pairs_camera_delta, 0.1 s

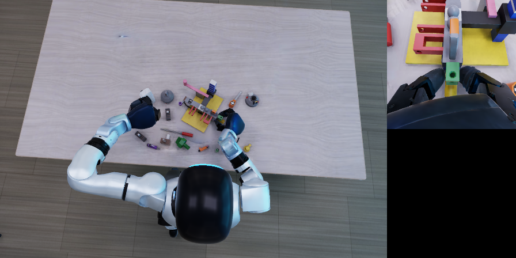R 110 -42 998, -58 -17 80, 49 -85 17, 15, tips -16 79 126, -15 101 124, -51 51 53. L -178 -79 849, -15 -54 83, 98 4 20, 27, tips 3 65 126, 3 99 132, 43 43 56. Camera 996, 0 -23 -97

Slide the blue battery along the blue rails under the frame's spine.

R: position x=-2 y=-1 z=+0 rotation rx=+0.3 ry=-0.3 rz=+0.0 grip=-15 thumb thumb_x=+0 thumb_y=+0 thumb_z=+0 index index_x=+0 index_y=+0 index_z=+0 | L: position x=+0 y=+0 z=+0 rotation rx=-0.1 ry=+0.0 rz=+0.0 grip=+5 thumb thumb_x=+0 thumb_y=+0 thumb_z=+0
